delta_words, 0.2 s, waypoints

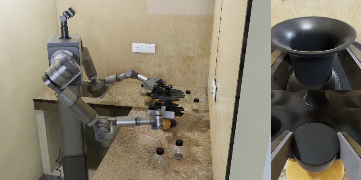R 193 818 1758, 22 44 87, 97 -2 -24, 40. L 221 684 1869, 74 16 -66, -67 1 -75, 38. Camera 933, 0 34 94, 100 0 0

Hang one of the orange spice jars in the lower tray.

R left 10 down 2 away 4 cw 3 close 4 L close 3
